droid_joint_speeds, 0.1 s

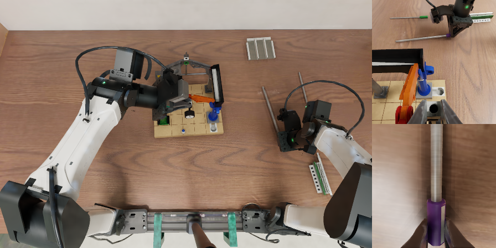R joints -15 90 43 -33 -5 -26, 263 -319 15, 18 3 -98, 16 -99 0, 13. L joints -17 91 73 -43 55 57, 316 26 231, 7 -86 -50, -100 -7 -2, 12. Camera 62 32 784, 33 -1 -94, 0 -100 0

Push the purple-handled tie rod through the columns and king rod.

[0.00, -0.18, 0.18, -0.32, 0.00, -0.01, 1.00, 0.00, 0.00, 0.00, 0.00, 0.00, 0.00, 1.00]
